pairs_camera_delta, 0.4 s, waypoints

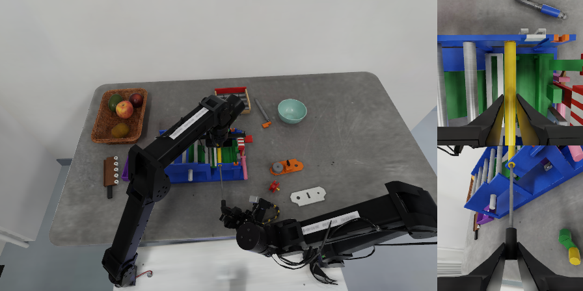R 20 193 760, -57 -30 76, 65 40 65, 14. L 1 0 894, 0 36 93, 100 -4 2, 12. Camera 865, -1 -57 -82

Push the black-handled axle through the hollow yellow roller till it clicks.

R: position x=-3 y=-4 z=+9 rotation rx=-1.7 ry=-0.5 rz=-1.3 grip=-14 | L: position x=+0 y=+0 z=+0 rotation rx=+0.1 ry=-0.1 rz=-0.2 grip=-12
